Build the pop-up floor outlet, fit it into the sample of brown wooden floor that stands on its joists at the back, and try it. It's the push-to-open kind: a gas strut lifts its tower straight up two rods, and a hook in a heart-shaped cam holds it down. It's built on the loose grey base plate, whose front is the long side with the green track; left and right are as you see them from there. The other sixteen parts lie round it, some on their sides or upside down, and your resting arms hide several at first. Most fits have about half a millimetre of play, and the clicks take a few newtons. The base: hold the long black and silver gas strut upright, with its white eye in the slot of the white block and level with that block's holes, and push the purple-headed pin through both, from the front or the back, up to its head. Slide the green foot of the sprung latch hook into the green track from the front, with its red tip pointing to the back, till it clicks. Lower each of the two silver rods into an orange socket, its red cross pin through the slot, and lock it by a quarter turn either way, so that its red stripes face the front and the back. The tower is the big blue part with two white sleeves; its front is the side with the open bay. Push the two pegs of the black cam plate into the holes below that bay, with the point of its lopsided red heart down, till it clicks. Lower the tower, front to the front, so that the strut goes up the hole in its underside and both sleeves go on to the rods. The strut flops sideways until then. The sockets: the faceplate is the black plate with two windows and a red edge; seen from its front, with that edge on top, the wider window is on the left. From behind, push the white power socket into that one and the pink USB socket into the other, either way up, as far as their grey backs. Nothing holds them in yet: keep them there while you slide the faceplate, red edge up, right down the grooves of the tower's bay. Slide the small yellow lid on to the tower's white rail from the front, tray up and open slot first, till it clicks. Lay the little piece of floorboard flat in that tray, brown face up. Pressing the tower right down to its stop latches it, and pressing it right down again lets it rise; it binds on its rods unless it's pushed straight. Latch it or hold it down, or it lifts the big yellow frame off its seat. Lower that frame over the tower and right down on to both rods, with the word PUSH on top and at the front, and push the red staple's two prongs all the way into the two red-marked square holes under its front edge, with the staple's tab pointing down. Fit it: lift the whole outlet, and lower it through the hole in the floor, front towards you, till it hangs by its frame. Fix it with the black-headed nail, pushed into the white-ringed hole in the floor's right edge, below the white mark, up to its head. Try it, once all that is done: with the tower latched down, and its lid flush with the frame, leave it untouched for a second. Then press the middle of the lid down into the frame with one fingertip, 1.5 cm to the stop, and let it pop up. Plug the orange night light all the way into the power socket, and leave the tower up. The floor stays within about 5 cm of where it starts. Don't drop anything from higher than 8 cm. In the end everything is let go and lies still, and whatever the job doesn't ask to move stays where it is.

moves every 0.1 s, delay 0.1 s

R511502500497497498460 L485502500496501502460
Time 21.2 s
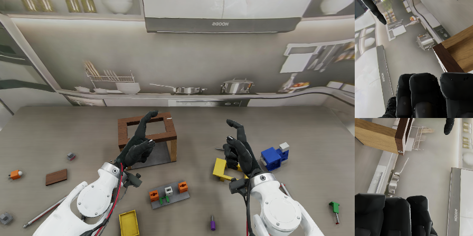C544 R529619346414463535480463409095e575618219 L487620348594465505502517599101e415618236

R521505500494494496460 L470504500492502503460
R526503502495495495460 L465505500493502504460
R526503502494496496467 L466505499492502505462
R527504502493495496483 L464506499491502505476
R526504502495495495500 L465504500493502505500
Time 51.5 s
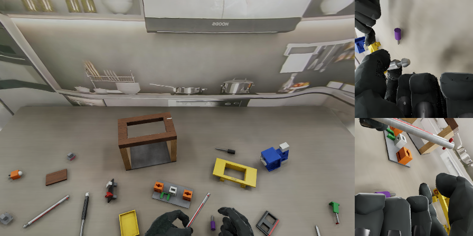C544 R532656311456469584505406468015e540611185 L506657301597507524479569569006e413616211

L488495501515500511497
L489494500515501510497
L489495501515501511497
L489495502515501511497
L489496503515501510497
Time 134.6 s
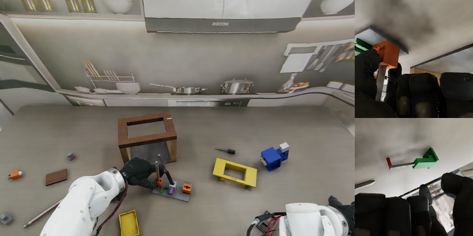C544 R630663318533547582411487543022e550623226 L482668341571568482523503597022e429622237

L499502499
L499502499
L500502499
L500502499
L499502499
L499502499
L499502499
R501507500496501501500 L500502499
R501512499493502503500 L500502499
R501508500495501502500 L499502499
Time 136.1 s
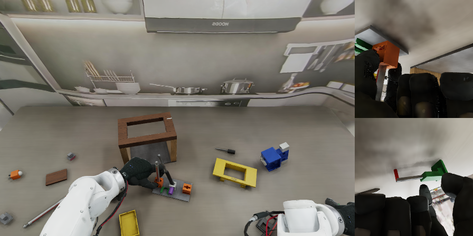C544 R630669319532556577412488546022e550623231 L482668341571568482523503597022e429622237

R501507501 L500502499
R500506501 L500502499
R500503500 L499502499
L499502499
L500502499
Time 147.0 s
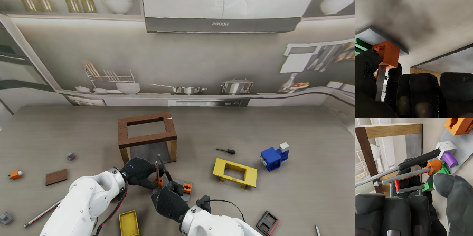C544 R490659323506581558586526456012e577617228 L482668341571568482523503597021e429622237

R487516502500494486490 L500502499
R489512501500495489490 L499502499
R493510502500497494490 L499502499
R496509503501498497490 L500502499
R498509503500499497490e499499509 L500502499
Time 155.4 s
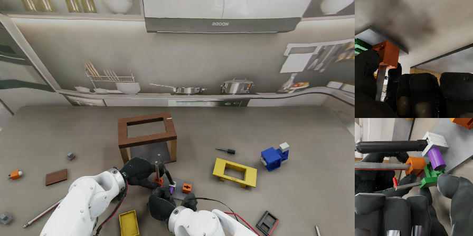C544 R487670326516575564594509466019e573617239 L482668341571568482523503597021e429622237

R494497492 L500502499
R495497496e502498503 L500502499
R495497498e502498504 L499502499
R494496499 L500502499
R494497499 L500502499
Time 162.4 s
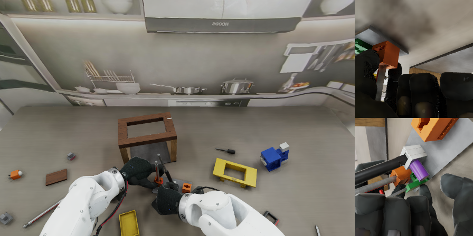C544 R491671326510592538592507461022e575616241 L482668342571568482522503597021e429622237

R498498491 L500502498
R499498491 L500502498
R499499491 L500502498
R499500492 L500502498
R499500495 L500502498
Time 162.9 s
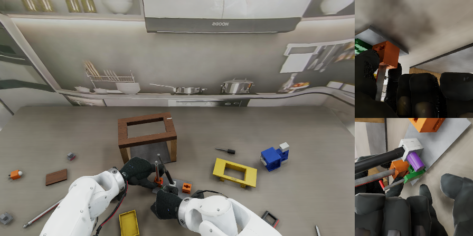C544 R491670322510592538592507461022e577616239 L482668342571568482522503597021e429622237

R499500497 L500502498
L500502498
L500502498
L500502498
L500502498
L500502498
L500502498
L500502498
L500502498
L500502498
L500502498
L500502498
R505489483504498504495 L500502498
R511479465509497508495 L500502498
R521482466511495508500 L500502498
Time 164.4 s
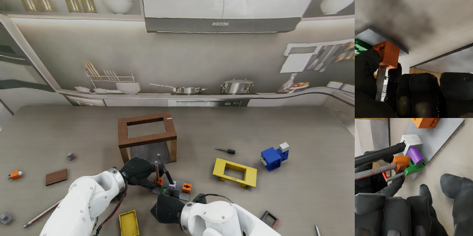C544 R493666316504590544592514463020e582614234 L482668342571568482522503597021e429622237

R526487475511493508500 L501502498
R522493489508496504500 L500502498
R523498495508494503500 L500502498
R529496499512491505500 L500502498
R536505508513491502500 L500502498
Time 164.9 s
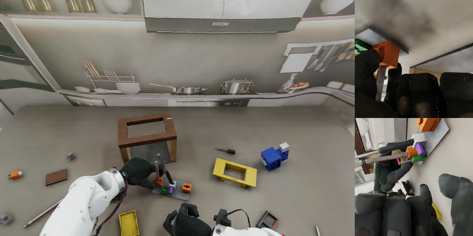C544 R505661309487579560593531481020e595606226 L482668342571568482522503597021e429622237

R529509513512491501500 L501502498
R518506512507494500500 L501502498
R511507513505496499500 L500502498
R505506515505496500500 L500502498
R504507514504497500500 L500502498
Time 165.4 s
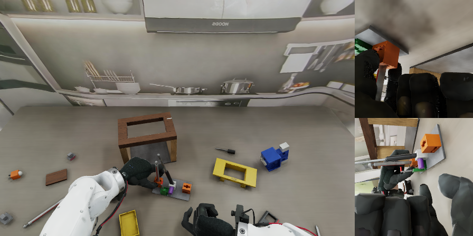C544 R514665314478570569594533496020e598604229 L482668342571568482522503597021e429622237

R503506511503497500500 L500502498
R502505509502498500500 L500502498
R501504508502498500500 L500502498
R500503507502498501500 L501502498
R501503507502498501500 L501502498
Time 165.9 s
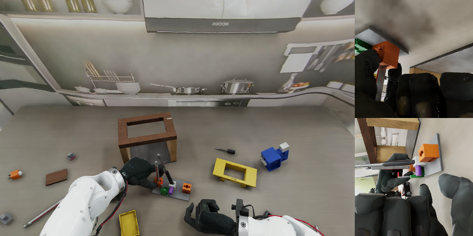C544 R515667318475566570594533502020e595605233 L482668342571568482522503597021e429622237

R501504507502498500500 L500502498
R501502505 L500502498
R499500503 L500502498
R499500501 L500502498
L501502498
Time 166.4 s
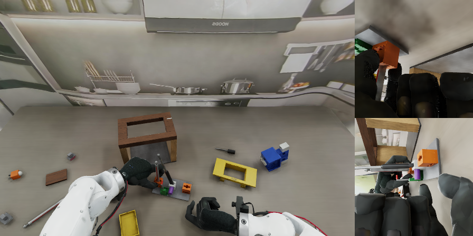C544 R516668320474565571594533504020e594606234 L482668342571568482522503597021e429622237

L501502498
L500502498
L500502498
L501502498
L500502498
L500502498
L501502498
L501502498
L500502498
L500502498
L500502497500499500500
L500502496500497500500
L501502493499493500500
L501502491499490500500
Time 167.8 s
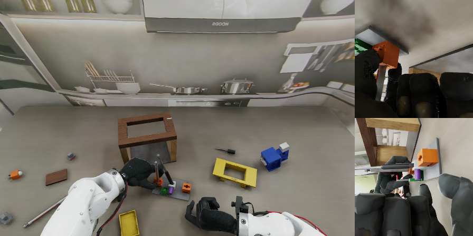C544 R515668320474565571594533504020e594606235 L481668341572568487515502599021e431623232

L502502488499488499500
L502502486499486499500
L503502484499484499500
L504502483499484499500
L505502487499491499500
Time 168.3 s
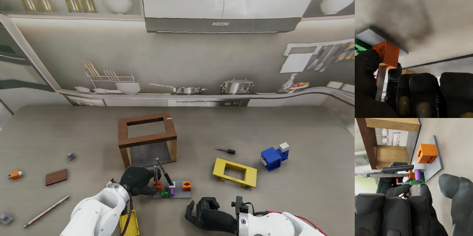C544 R515668320474565571594533504020e594606235 L481668336572569505490502600021e437623221

L505502489499492499500
L504502490499491499500
L505502489499491498500
L505502490499491499500
L506502490499490499500
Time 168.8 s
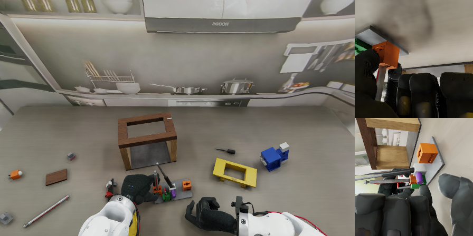C544 R515668320474565571594533504020e594606235 L481668332571569517475502597021e443622212

L505502492499494498500
L505502493499497498500
L503502495499497499500
L503502496
L503502497
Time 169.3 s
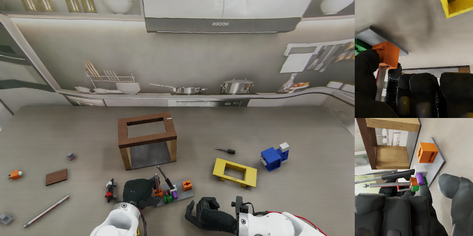C544 R515668320474565571594533504020e594606235 L482668330570568522467503594021e447621208

L502502498
L502502498
L502502498
L502502498
L502502498
L502502498
L502502498
L502502498
L502502498
L502502498
L502502498
L502502498500500499520
L502502498500500499520
L502499500500500499509
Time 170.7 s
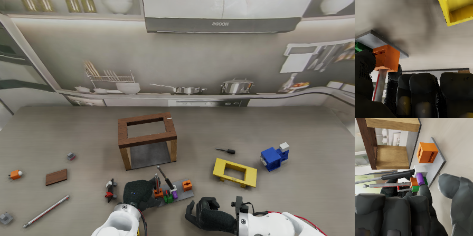C544 R515668320474565571594533504020e594606235 L482671329570569521467504594036e447621208

L502494504
L501494504
L501496503
L500497502
hold
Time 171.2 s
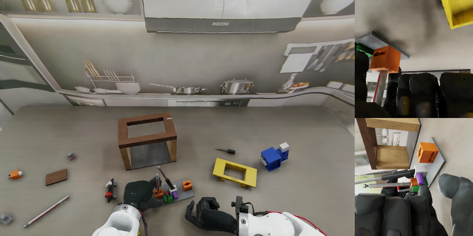C544 R515668320474565571594533504020e594606235 L483669330570568522467504594036e447621208

hold
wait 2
L496492499
L493483499
L489480499
L488481498
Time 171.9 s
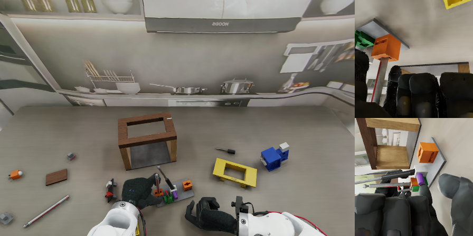C544 R515668320474565571594533504019e594606235 L481663330571567522468504595036e447620207

L492489498
L496497499
L497502499
L498502499
L498502499
L498502499
L498502499
L499501499
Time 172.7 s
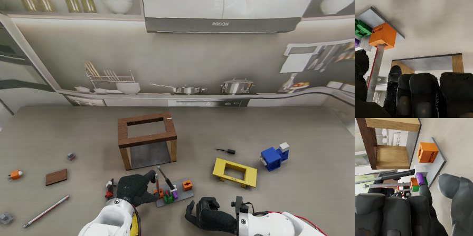C544 R515668320474565571594533504019e594606235 L479660329570568522467503594036e446620205

hold
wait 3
L488502491499499500480
L477505482498497499480
L471508476496497499494
L483505484497498500500
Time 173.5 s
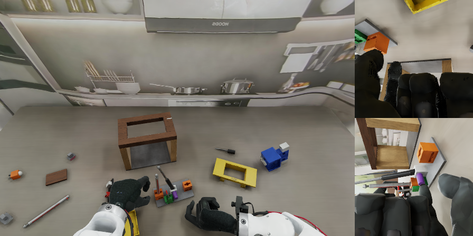C544 R515668320474565571594533504019e594606235 L472662324571567522465507593016e444618201

L481504486498498500500
L475504483498497499500
L468507480497496499500
L482505487498498499500
L480505489498497499500
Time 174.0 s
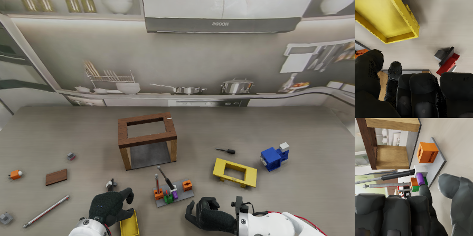C544 R515668320474565571594533504019e594606235 L461664316570568522460511591016e441615193

L474505488498496498500
L466507485497496499500
L479504491e489495493
L478504492499497500500e489496494
L472504491499496499500
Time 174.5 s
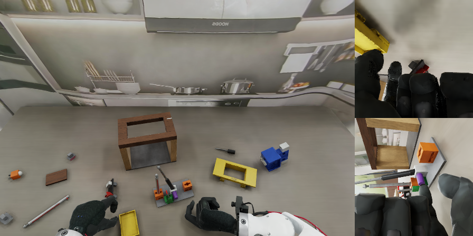C544 R515668320474565571594533504019e594606235 L449666311571566524456515588016e437613189

L465506488498495500500
L478504493
L478503494499498499500
L471502493499497498500
L462504492499495500500
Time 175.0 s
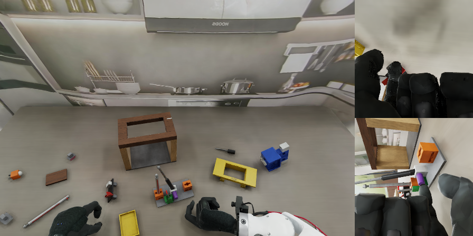C544 R515668320474565571594533504019e594606235 L435668307570566527450517585016e434611187

L478503495499497500500
L478502496500497499500
L471501496500496499500
L461502495499494500500
L477501497500497500500
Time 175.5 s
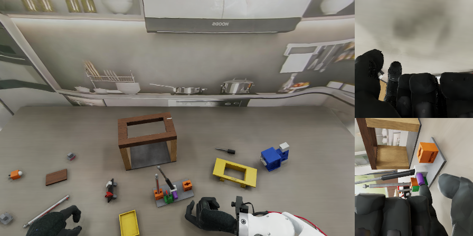C544 R515668320474565571594533504019e594606235 L420668305569565532444519581016e430610187

L477500499500497500500
L471498501501496499500
L462498502501495499500
L477499501501497499500
L477498504501497500500
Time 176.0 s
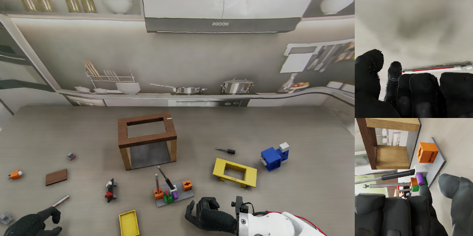C544 R515668320474565571594533504019e594606235 L406668305567564537439519577016e426610188

L471497507502496499500
L466497509502495500500
L478498506501497500500e488501506
L483498507501497500500e489500506
L483499507
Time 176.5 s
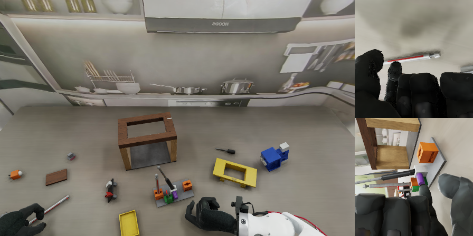C544 R515668320474565571594533504019e594606235 L395667308565563542435518574016e422611191

L485499507501498499500
L487498507502498499500
L489499506
L491499505
L492498504501499500500
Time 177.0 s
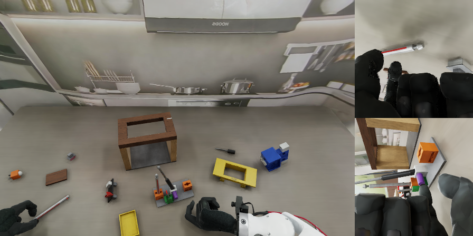C544 R515668320474565571594533504019e594606235 L389667310565562545433517573016e419612194

L493499504
L493499504501498500500
L493498504
L496499503
L498499502
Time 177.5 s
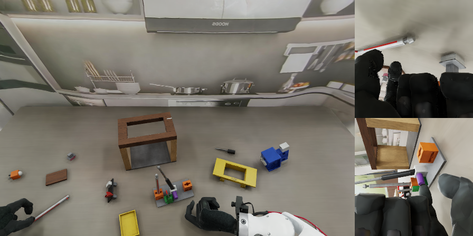C544 R515668320474565571594533504019e594606235 L386666311563562546432516571016e419612196

hold
hold
L501506501
L501511501
L502510500501500500500
L502508500
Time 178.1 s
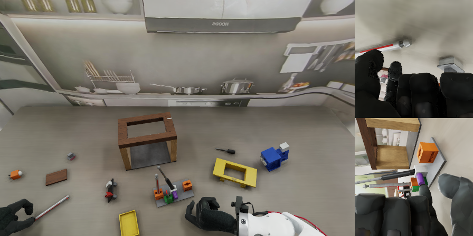C544 R515668320474565571594533504019e594606235 L385669312563562547432515571016e419613197

L503509500
L503510500
L503509501
L503508501
L503508500
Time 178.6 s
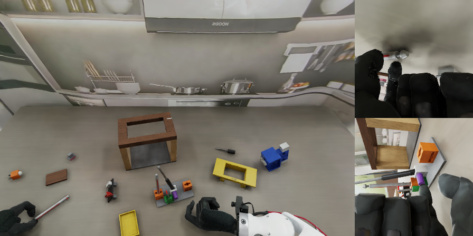C544 R515668320474565571594533504019e594606235 L385673312563562548431515571016e419614198

L502506500
L502505500
L503504499
L503504499
L503504499
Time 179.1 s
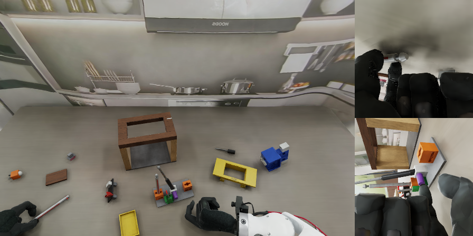C544 R515668320474565571594533504019e594606235 L385673312563561548431514571016e419614198

L503504499
L503504499
L503504499
L502504499
L503504499
L503504498
L503504498
L503504499
L503504499
L503503498499500499493
L503501498499500499493
L502501498499500499492
L501501498500500500494
L500502498
L500502498
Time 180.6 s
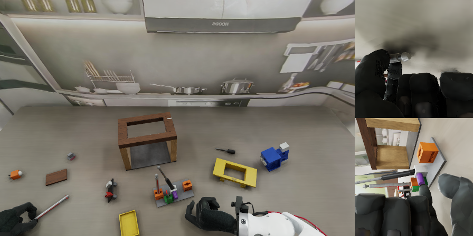C544 R515668320474565571594533504019e594606235 L386673312563561548432515572005e419614198

L500502499
L500502499
L500502499
L500501499
L500501499
L500502499
L500502499
L500501499
L500501499
L500498499496500502490
L500494499493500505498
L502487501490500510498
L504480505488501512498
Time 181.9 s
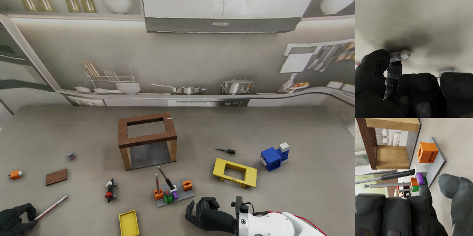C544 R515668320474565571594533504019e594606235 L386673311558571541429518568005e419613197

L504481507495502507498
L502488506501501503499
L500497502
L501496502
L500496502
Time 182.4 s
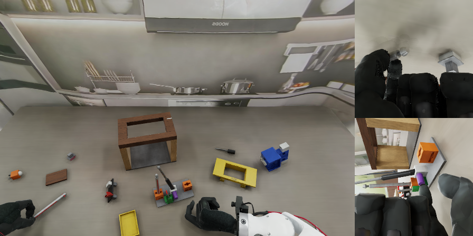C544 R515668320474565571594533504019e594606235 L387669312553576537429517568004e418613196

L500496503
L500497502
L500498502
L500498501
hold
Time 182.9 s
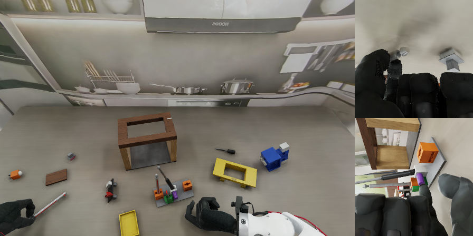C544 R515668320474565571594533504019e594606235 L387668312553576537429516569004e418613196

hold
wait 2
L499504499503500497499
L499507499506500494499
L497510497506500494499
L497509497506500494499
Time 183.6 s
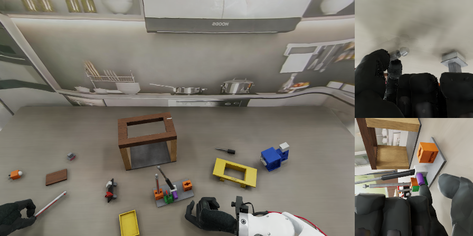C544 R515668320474565571594533504019e594606235 L387669312558570542431515570004e418613196

L498507498503499496499
L498507498503499496499
L499507499506500495499
L498507498504499496499
L498505499
